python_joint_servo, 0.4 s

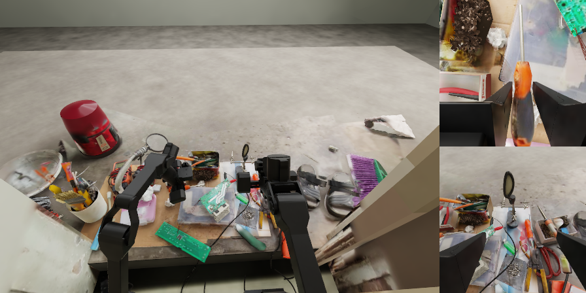R joints 1 69 75 -44 -1 1, 350 -226 297, 80 2 -61, 1 -100 -2, 86. L joints -14 122 108 -62 13 65, 442 77 102, 16 -27 -95, -98 -17 -12, 21. Camera -47 -62 858, 70 -4 -72, -5 -100 0
right.servo_j([0.013, 1.198, 1.309, -0.763, -0.010, 0.010])
right.gripper.move(0.086)
left.servo_j([-0.248, 2.132, 1.882, -1.090, 0.230, 1.138])
left.gripper.move(0.021)

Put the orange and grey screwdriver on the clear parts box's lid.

left.servo_j([-0.279, 2.200, 1.945, -1.084, 0.241, 1.206])
left.gripper.move(0.017)
